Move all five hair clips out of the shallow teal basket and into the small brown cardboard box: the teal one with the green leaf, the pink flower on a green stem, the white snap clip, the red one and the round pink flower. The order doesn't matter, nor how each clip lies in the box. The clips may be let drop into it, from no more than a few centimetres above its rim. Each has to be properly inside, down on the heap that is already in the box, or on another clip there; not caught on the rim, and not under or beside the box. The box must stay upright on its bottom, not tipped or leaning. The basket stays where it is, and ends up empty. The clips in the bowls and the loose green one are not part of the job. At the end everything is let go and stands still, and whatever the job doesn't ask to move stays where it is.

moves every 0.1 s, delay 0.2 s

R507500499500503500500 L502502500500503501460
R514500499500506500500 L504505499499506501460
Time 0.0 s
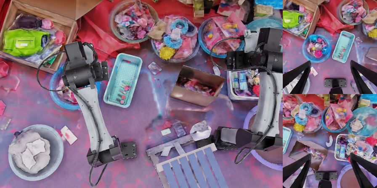C573 R597721356494589546600502509098 L455722342494589545599500512098

R530500496500512500500 L509511498498514503460
R543500493500517500500 L514514497498521505460
R549500489500520500500 L521521496498533507471
R549500486500521500500 L525523495498541509490
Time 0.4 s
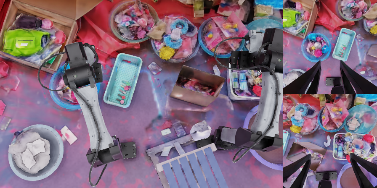C573 R605722355500589546600502497098 L456727341497592540600502503028

R546500484500520500500 L528528494498549510500
R544500482500519500500 L528531495498554511500
R532500485500514500500 L526534495497556511500
R522500488500510500500 L524535496498557511500
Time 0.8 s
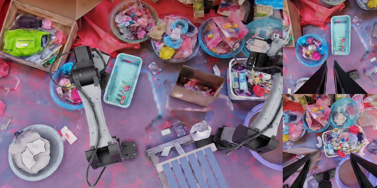C573 R623722350512589545596502472098 L464741339507595530588508454019

R511500494500505500500 L522537497497558510500
R506500497 L520540497496558510500
R502500498 L517543498495558510500
R502500499 L514546498494558511500
